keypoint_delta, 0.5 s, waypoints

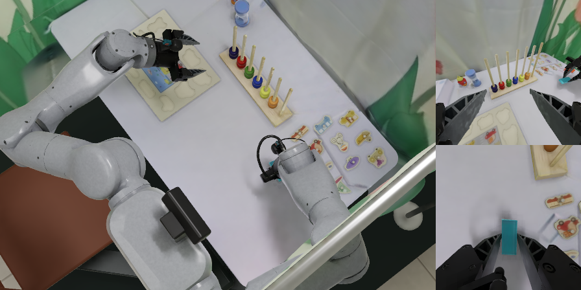R 173 1731 386, -10 98 18, 89 1 46, 26. L -53 1565 657, 80 57 18, 22 1 -98, 78. Camera 1780, 0 97 26, 100 0 0

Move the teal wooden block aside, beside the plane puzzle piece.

R574514487509501499485500495
